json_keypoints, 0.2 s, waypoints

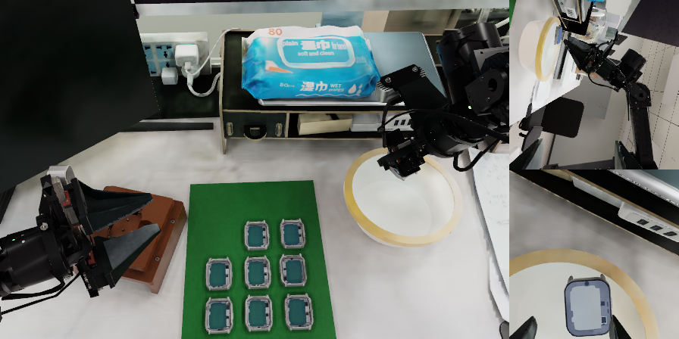R 458 -221 101, 36 16 -92, 41 -91 1, 46. L 322 127 184, 40 -91 -9, 22 0 98, 48. Camera 72 19 604, 59 -3 -80, -5 -100 0
{"right": {"points": [414.7, -240.5, 210.6, 444.9, -191.6, 100.3, 472.0, -251.3, 100.8]}, "left": {"points": [274.3, 237.0, 194.5, 329.4, 127.3, 216.7, 314.5, 127.4, 150.8]}}

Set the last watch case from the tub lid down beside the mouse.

{"right": {"points": [418.7, -246.6, 206.4, 446.6, -194.9, 96.8, 476.2, -252.9, 96.3]}, "left": {"points": [274.2, 237.1, 194.6, 329.5, 127.6, 216.8, 314.7, 127.6, 150.9]}}
